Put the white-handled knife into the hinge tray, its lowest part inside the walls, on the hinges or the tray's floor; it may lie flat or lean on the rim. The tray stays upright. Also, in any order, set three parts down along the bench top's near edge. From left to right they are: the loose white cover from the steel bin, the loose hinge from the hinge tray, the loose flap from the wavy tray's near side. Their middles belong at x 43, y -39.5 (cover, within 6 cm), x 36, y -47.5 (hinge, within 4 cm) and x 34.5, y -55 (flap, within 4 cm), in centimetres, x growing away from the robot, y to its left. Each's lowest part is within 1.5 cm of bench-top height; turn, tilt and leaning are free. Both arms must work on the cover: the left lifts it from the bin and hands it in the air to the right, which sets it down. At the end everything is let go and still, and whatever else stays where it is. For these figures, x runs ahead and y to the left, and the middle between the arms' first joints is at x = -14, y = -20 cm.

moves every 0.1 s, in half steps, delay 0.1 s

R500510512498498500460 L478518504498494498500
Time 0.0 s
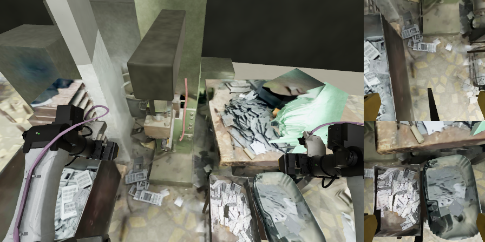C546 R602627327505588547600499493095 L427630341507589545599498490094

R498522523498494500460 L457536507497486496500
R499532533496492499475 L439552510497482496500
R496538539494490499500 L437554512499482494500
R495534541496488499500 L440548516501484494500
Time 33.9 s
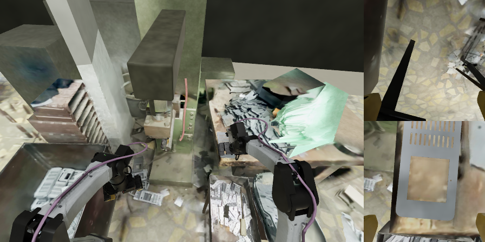C546 R568689382499589545599496510094 L444680322501600500594499534094

R485516397486448490500
R482506404490448491500
R481502406492448491500
R479502406492446491484
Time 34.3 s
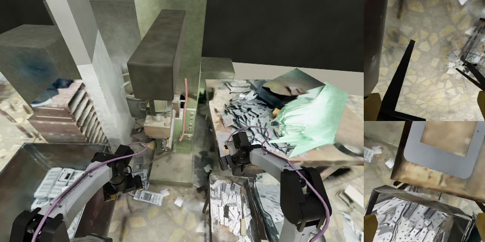C546 R567694367495594535594493532094 L444680322501600500594499534094

R477506407492446491484
R478514404490446491491
R480520402489446492500
R482528404489444492500
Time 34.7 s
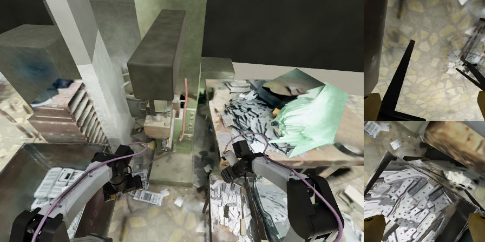C546 R565697353492596529584491553078 L444680322501600500594499534094

R485532405489444492500
R485540409489444492500
R484542413489444492500
R485548419489444494500
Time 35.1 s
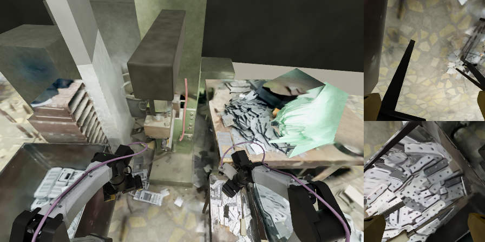C546 R564703340491598519568492573078 L444680322501600500594499534094

R486552423489444494500
R489536445493460497500
R490538449491462497500
R492542451491466495500
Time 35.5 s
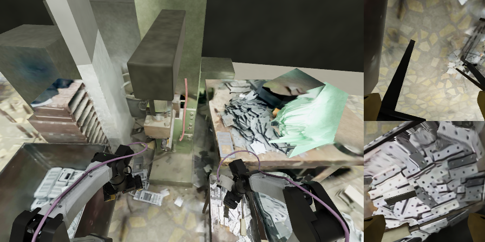C546 R562710332491599514550493586078 L444680322501600500594499534094

R493550444487466496500
R496542448487474496500
R497536454487476496500
R497530458489478498500
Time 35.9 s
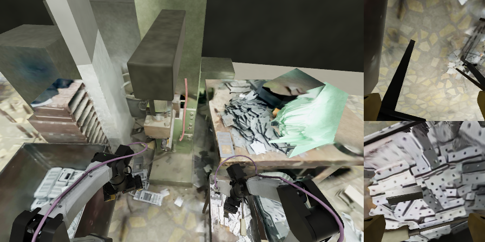C546 R561715328491599511540493591078 L444680322501600500594499534094

R497532456489480496500
R500532451487482496500
R501528455487482496500
R503526457487484496500
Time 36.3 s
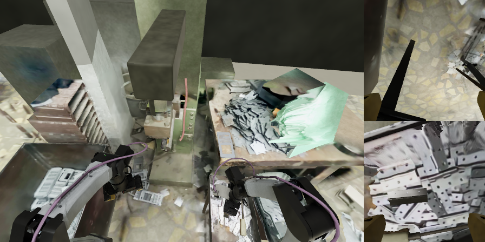C546 R560718327492599510533494594078 L444680322501600500594499534094

R503526457487484496500
R503526455487484496500
R503522457489488496500
R504516461489490498500
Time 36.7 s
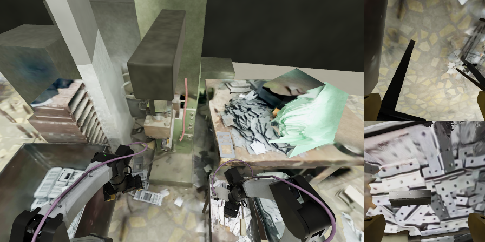C546 R560720325492599508528494596078 L444680322501600500594499534094

R504512463489492498500
R504510465489494498500
R504510465489494498500
R506510465489494498500
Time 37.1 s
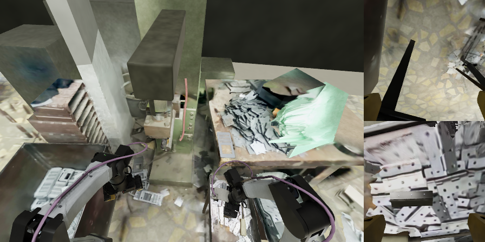C546 R560721325492599508526494596078 L444680322501600500594499534094

R505508469489496498500
R502506477491496497500
R500502486
R500502490
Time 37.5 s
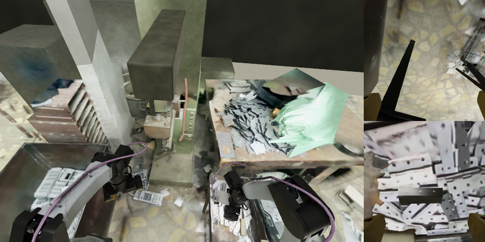C546 R561722321493600505524497597078 L444680322501600500594499534094

R501502494
hold
hold
hold
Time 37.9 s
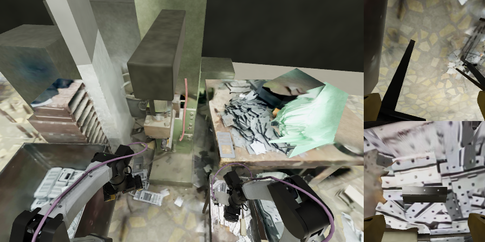C546 R561722320494600503523499597078 L444680322501600500594499534094

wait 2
R504514499498506502500
R506528497496512503500
R506538499498512502500
R503538504500512502500
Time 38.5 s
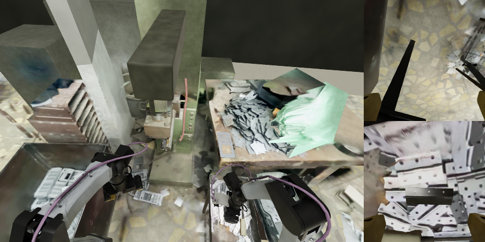C546 R561725319494600500524502597078 L444680322501600500594499534094

R500524514505510503500
R497518519507508503500
R497516519509506503500
R499516516507506503500
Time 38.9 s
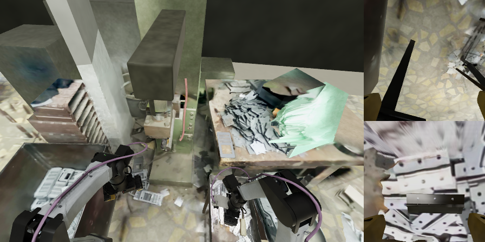C546 R561730318493600499526503596078 L444680322501600500594499534094

R500516512506506501500
R498516512504506501500
R498516512504504501500
R500516512504504501500
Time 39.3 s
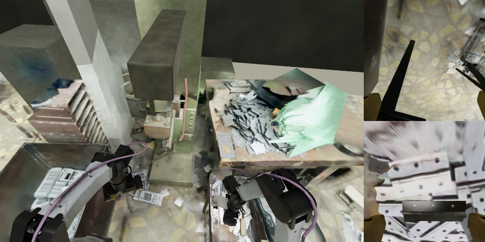C546 R561732318493600499527503596078 L444680322501600500594499534094

R498510514506504501500
R498504514507504503500
R498500514507504503500
R500500512504504501500
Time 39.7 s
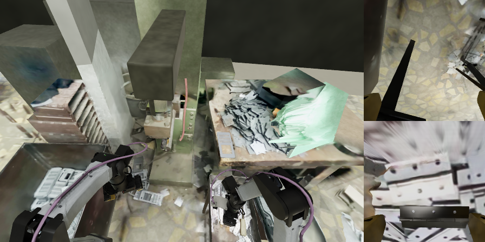C546 R561734318493600499527503596078 L444680322501600500594499534094

R499500508
R499500508
R501500508
R501500506
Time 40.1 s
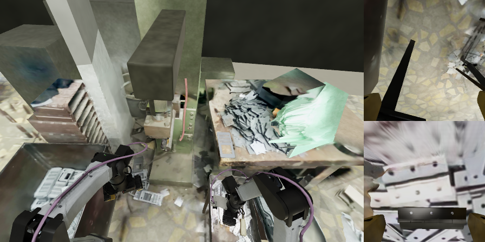C546 R560734319493600500527502596078 L444680322501600500594499534094

R501500504
hold
hold
hold
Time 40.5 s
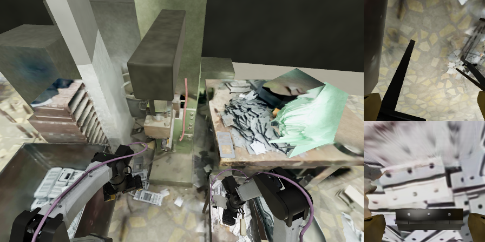C546 R560734320492600501528501596078 L444680322501600500594499534094

R502500502500500500474
R502500500500500500474
R500500500500500500485
R500500500500500500493
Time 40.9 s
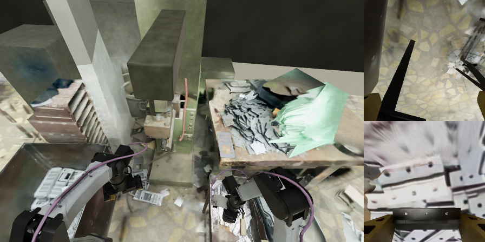C546 R561734320492600501529501596059 L444680322501600500594499534094

R500500500502500500493
R500500500502500500493
R500474502500500500485
R501446504
R506422513502498500490
R506402527
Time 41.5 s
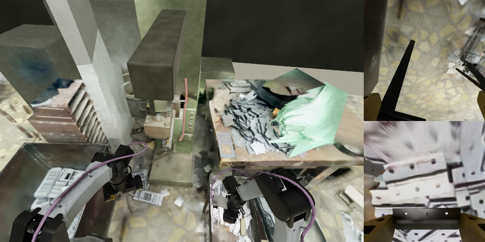C546 R561732319493600500529502596059 L444680322501600500594499534094

R513406544504494499490
R522416547502490498490
R530430550500488498490
R533436551500486498490
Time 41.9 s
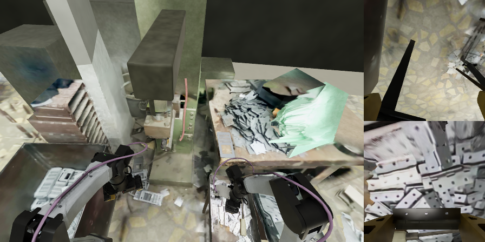C546 R563719328492600504529498596059 L444680322501600500594499534094

R532438558500486498490
R530440562500486498490
R530446560500484498490
R531456554495484497490
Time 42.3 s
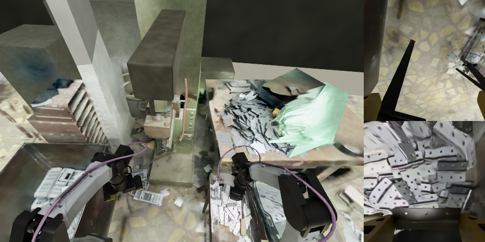C546 R568710340492599508526495596059 L444680322501600500594499534094

R532460549493484497490
R531458552495486497490
R531456554496486499490
R531454554496486499490
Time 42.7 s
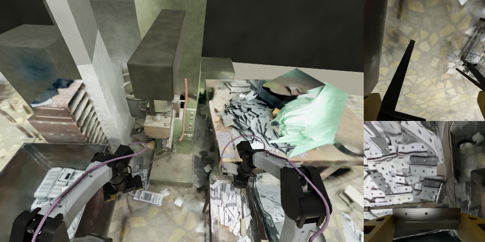C546 R573704352492599509522493597059 L444680322501600500594499534094

R529456556496486499490
R529456554496486499490
R529458552496486499490
R528460550494486499490
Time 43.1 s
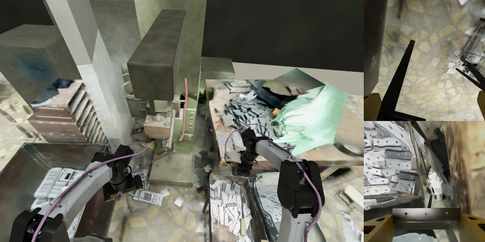C546 R578697364493599511518491598059 L444680322501600500594499534094

R529468554494486501490
R529476554494486501490
R519488527492488501490
R515502520492488501490
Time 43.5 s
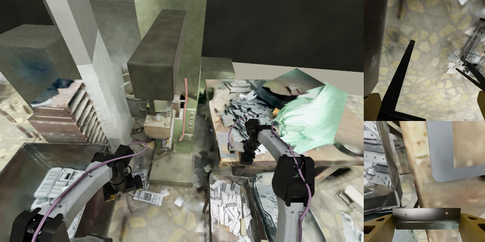C546 R583693377493599513514489598059 L444680322501600500594499534094

R511510516492490501490
R513512528496490501490
R509508521496492503490
R508510509496494503490
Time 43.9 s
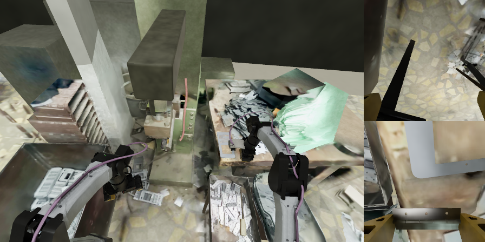C546 R586695382493599511511490599059 L444680322501600500594499534094

R503510504496494503490
R501512504496494503490
R501514506
R501514506
